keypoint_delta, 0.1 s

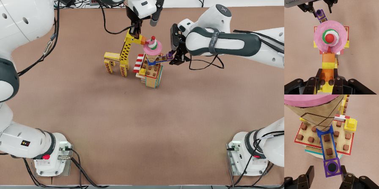R 143 822 511, -40 91 0, 1 1 100, 57. L -29 640 524, -1 100 0, -27 0 -96, 26. Camera 1038, -1 94 35, 100 1 0

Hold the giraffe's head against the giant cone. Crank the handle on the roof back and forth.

R496495458484499529513498517 L499498500508500526494500476
